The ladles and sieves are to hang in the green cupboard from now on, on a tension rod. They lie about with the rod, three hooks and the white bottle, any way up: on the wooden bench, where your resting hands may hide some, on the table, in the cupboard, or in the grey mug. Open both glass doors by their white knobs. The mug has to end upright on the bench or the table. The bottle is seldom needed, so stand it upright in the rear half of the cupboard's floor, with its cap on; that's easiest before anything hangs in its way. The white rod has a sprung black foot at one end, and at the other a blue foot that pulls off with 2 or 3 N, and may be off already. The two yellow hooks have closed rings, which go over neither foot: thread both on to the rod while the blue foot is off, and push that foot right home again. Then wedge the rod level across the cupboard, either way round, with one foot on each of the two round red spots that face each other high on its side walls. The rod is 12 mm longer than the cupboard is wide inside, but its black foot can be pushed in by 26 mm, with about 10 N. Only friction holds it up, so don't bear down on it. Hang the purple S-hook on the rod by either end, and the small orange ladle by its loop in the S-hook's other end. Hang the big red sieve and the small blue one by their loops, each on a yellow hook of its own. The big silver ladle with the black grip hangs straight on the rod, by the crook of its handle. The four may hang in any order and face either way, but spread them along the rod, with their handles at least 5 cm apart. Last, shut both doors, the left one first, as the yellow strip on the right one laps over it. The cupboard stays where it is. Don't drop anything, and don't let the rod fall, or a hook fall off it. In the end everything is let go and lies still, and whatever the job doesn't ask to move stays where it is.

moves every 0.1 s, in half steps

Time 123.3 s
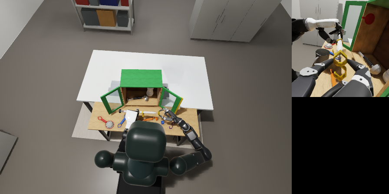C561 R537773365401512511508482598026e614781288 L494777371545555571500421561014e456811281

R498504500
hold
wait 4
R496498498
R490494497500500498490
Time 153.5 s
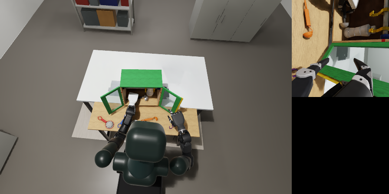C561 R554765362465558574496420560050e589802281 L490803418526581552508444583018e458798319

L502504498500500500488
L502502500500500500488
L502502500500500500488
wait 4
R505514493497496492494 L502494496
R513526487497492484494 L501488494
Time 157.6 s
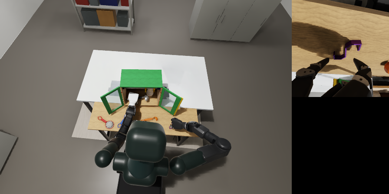C561 R574812356493586551401499489050e631741295 L491796414526581552508445583018e459798318

hold
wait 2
R499510508 L502500500501500508490
R499520514 L502498500500500518490
R497528516 L506498499498502526490
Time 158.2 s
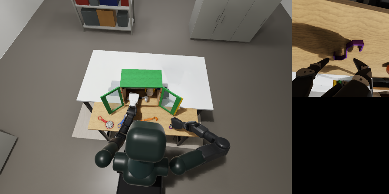C561 R574814358494586551401500489049e630742296 L491797414519584551512447584018e459798319

R495530516e487500531 L510494503501502532490
R493526513e489490531 L510492503501502536490
R496512518 L510492503501502538490
R496502518502500502460 L510492503501502538490
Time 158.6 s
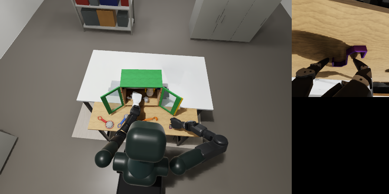C561 R574818359493586550401500488039e628742301 L492796414497586551526451583018e460795323

R497502508500500502460 L510494503501502536490
R500500504500500502475e495478516 L510494503499502538490
R500500502500502500475e496472518 L506500501497500538490
R501496506502500500475 L502490498497500538490
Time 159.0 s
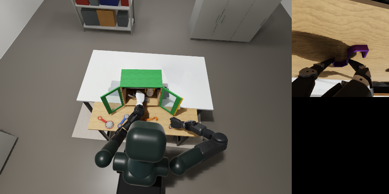C561 R573819360493586550401499488029e628739303 L493793414475581553538458583018e462792327

R501498506 L497478492498502540490
L489468491501506538490
Re493476517 L477458492505508536490
R500486500e495464516 L473460490509514531490
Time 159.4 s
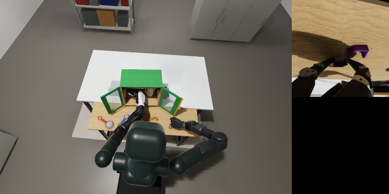C561 R573819360493586551401499488029e627737304 L491788412457572554551470580017e459790330

R500472504 L477462488513520529490
R501460506 L480470484511522529490
R505454506 L484476479509524529490
R506468503 L488478479508524527490e422476523
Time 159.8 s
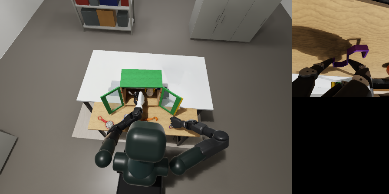C561 R573814360493586550401499487030e628733305 L489782408454559566569477569017e448789332

R504482504e497468508 L488476479510524527490e416466530
R502494502e493472515 L475470486515520533490
R501490506 L475466486515520533490
R497488508 L475474486515518533490e428454524
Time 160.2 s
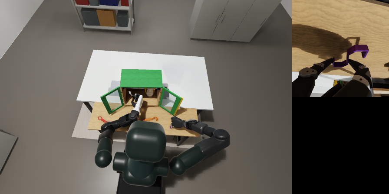C561 R575813360494587550401500488030e627729306 L486778403454544577582488556017e434783335

R496492504 L473474490517518531490e424444527
L464470497517514533490
Re495484510 L464472501517512533490
Re493484513 L478482502512508521490
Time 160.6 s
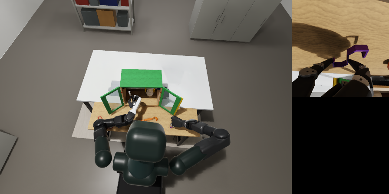C561 R574813360493586550401499488030e627728306 L481774402455526585588500547017e422775338

R498496504 L482486504508506517490e466444523
R496496504 L484484505508506519490e466434527
L479474510512504519490
L485478507509502513490
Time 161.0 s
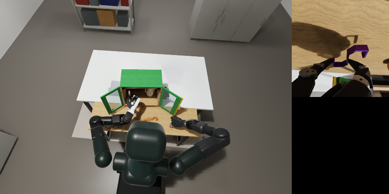C561 R574812361493586551401499488030e626727307 L478772403455517588589508544017e417766342

L491486507505504512490e485454517
L493488509503504512490e486444521
Re495490509 L487478515505502512490
Re495488509 L489478515507502509490
